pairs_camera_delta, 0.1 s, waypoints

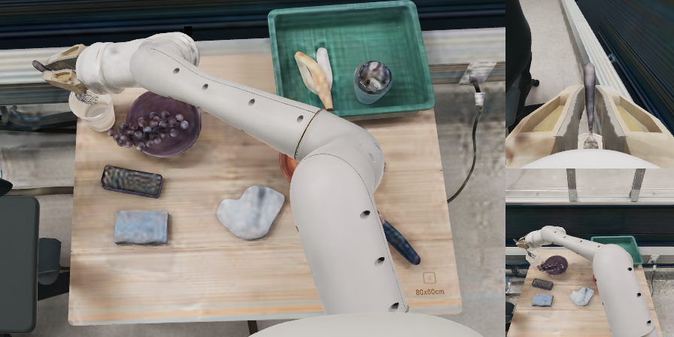R -385 -185 1227, -87 -3 50, 21 -93 30, 12. Camera 1322, 0 -31 -95

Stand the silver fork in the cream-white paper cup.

position x=+0 y=+13 z=+38 rotation rx=-0.5 ry=-0.3 rz=+0.1 grip=-12
